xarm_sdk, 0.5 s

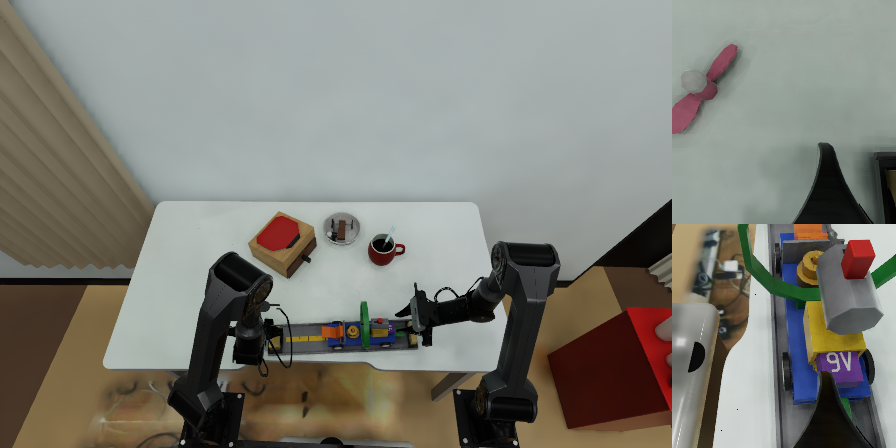R 228 -149 93, 3 76 -65, 100 -1 3, 38. L 240 247 72, 61 11 -79, 3 -99 -12, 38. Camera -110 18 1065, 57 1 -82, 0 -100 -1
right.set_servo_cartesian([228.2, -149.3, 92.5, 177.4, -49.5, 91.2])
right.set_gripper_position(324)
left.set_servo_cartesian([239.8, 247.3, 72.5, -171.6, -37.2, -3.4])
left.set_gripper_position(324)

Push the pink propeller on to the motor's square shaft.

right.set_servo_cartesian([228.5, -149.2, 92.7, 177.3, -49.5, 91.3])
right.set_gripper_position(327)
left.set_servo_cartesian([281.4, 330.1, 56.0, -172.9, -50.9, 39.4])
left.set_gripper_position(333)
